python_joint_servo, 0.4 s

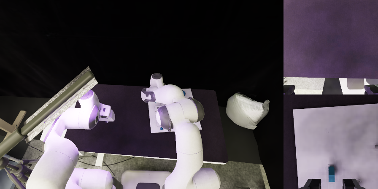R joints 12 41 0 -101 -1 142 58, 647 -110 58, 1 -1 -100, 1 -100 1, 25. L joints -1 -39 0 -159 1 120 46, 328 243 305, 0 1 -100, -5 -100 -1, 78. Camera -102 -42 1215, 56 3 -83, 2 -100 -3
right.servo_j([0.212, 0.717, 0.006, -1.755, -0.026, 2.480, 1.013])
right.gripper.move(0.025)
left.servo_j([-0.016, -0.678, -0.008, -2.767, 0.011, 2.087, 0.802])
left.gripper.move(0.078)

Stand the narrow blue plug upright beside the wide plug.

right.servo_j([0.197, 0.737, 0.020, -1.742, -0.020, 2.479, 0.998])
